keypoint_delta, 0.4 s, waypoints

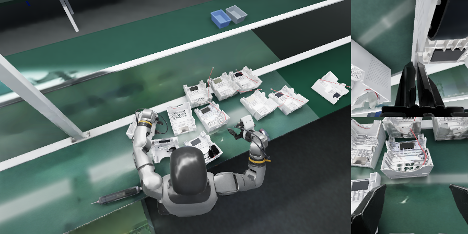R 303 888 435, -35 62 70, 91 5 41, 82. L -129 990 520, 3 94 34, -98 -3 18, 3. Camera 1053, -1 87 48, 100 1 0

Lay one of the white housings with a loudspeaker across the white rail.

R500500500 L499511504490497505481499507
